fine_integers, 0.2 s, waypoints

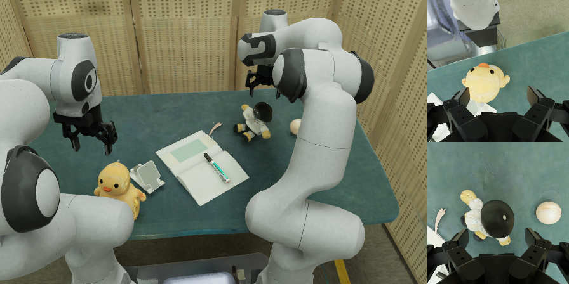R 672 -233 173, 0 0 -100, -10 -99 0, 85. L 269 288 283, -17 3 -98, 17 99 0, 85. Camera -497 -57 1077, 71 1 -70, 2 -100 1
67237,-23271,17280,-31355,1593,33,8459,26885,28802,28283,-2489,-29543,-159,8497

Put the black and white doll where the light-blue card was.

67326,-23301,17005,-31358,1571,30,8453,26883,28795,28289,-2488,-29543,-148,8500
